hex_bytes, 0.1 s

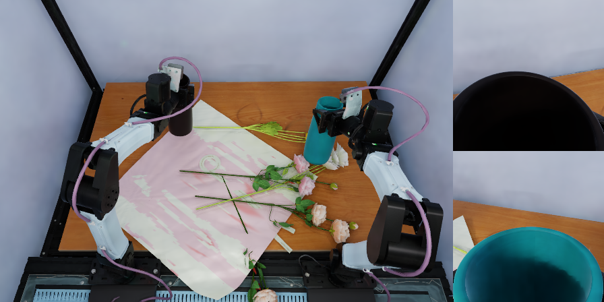R 292 721 593, -37 34 86, 93 14 34, 81. L -165 731 710, 19 36 91, 98 3 -21, 79. Camera 959, -1 85 53, 100 2 0

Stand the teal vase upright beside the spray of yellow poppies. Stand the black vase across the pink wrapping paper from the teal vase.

8317AD92A9328067CB3987F269D7DA8A18057EA39D
